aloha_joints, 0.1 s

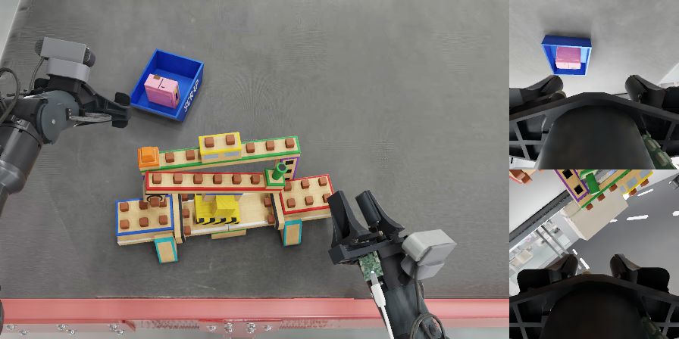R joints 48 49 -11 45 -49 -1, 260 -171 231, 95 30 5, -27 76 59, 40. L joints -3 100 -85 -4 35 9, 489 225 166, 68 -12 -72, 21 98 4, 80. Camera -6 -4 840, 46 -5 -88, -4 -100 3
[-0.055, 1.747, -1.475, -0.075, 0.615, 0.159, 0.93, 0.834, 0.861, -0.200, 0.783, -0.853, -0.021, 0.47]

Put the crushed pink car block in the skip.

[-0.028, 1.616, -1.361, -0.061, 0.580, 0.136, 0.93, 0.814, 0.881, -0.192, 0.783, -0.853, -0.025, 0.49]
